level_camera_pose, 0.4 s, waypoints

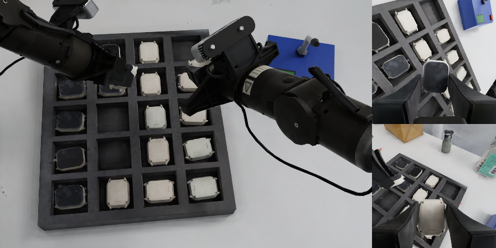R 52 548 348, -47 62 62, 79 -1 61, 37. L -86 600 356, 61 79 10, 75 -53 -40, 38. Camera 724, 4 91 41, 100 -5 0
R513637337453562562579499561037 L479650339561579510575447460038

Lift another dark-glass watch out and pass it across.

R486648320472588537589510544026 L477642349572565523563424517027
